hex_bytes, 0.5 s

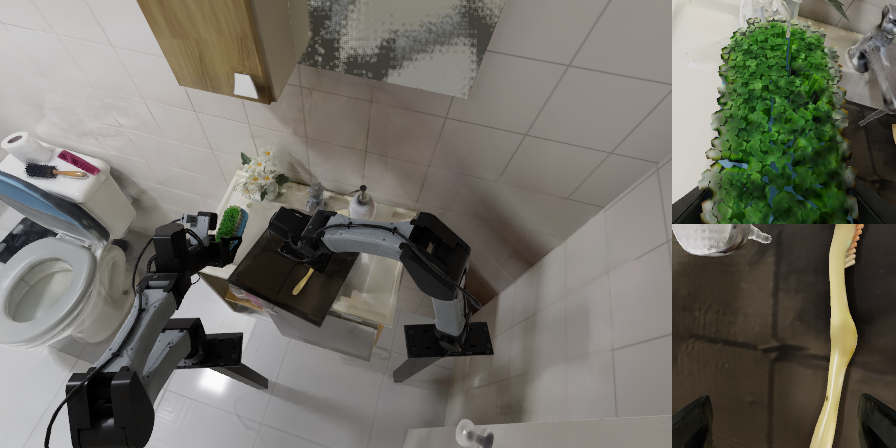R -90 890 387, -20 95 23, 88 28 -38, 73. L -283 852 415, 40 58 71, 91 -32 -25, 59. Camera 965, -1 88 47, 100 1 0

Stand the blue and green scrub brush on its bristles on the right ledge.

8F77B8637C007889B613F823ACA75360980E411D14
